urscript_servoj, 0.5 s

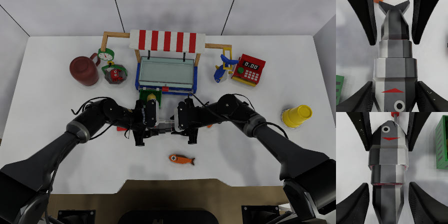R joints 24 107 -66 53 47 -104, 307 -25 60, -1 66 -75, 100 4 1, 43. L joints -26 104 -66 -40 46 90, 306 43 58, 2 -56 -83, -100 -2 -1, 46. Camera 127 2 757, 31 -1 -95, -2 -100 0
servoj([0.4148, 1.8754, -1.1512, 0.9260, 0.8251, -1.8089]) # right
rq_move(144) # right
servoj([-0.4525, 1.8091, -1.1569, -0.6956, 0.7966, 1.5640]) # left
rq_move(138) # left

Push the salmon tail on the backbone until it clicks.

servoj([0.3051, 1.7300, -1.1004, 0.8463, 0.9081, -1.7401]) # right
rq_move(146) # right
rq_move(165) # left
